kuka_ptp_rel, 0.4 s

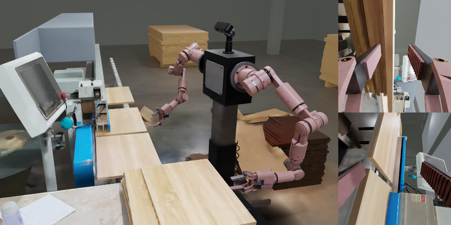R joints -117 46 47 -107 -121 37 57, 328 -307 101, 78 60 -18, 14 11 98, 80. L joints 119 54 -24 -66 -72 -98 -75, 238 601 126, 99 -13 0, 0 1 100, 43. Camera 935 1679 923, -32 -88 -34, -94 34 0

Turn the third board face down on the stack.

R: GRIP(81.2)
L: PTP_REL {A1 0.47, A2 -1.96, A3 -1.04, A4 -4.19, A5 0.08, A6 1.55, A7 1.90}
L: GRIP(44.8)
